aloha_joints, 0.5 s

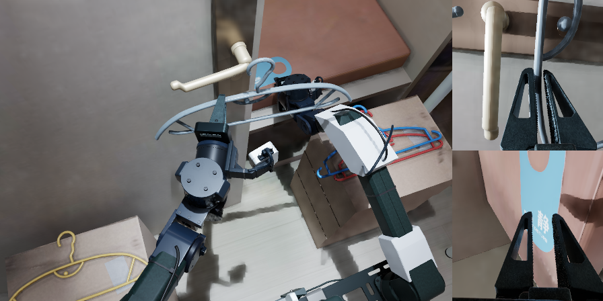R joints 3 158 -101 -28 -8 95, 658 -320 125, 88 -8 -47, -47 5 -88, 17. L joints -49 112 -95 -19 19 83, 407 -39 545, 87 -50 1, -5 -12 -99, 7. Camera 78 87 1119, 39 -16 -91, -38 -93 0
[-0.853, 1.950, -1.655, -0.327, 0.331, 1.457, 0.07, 0.059, 2.754, -1.765, -0.487, -0.135, 1.651, 0.17]

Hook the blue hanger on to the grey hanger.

[-0.853, 1.950, -1.655, -0.327, 0.331, 1.457, 0.00, 0.066, 2.731, -1.719, -0.510, -0.144, 1.651, 0.17]
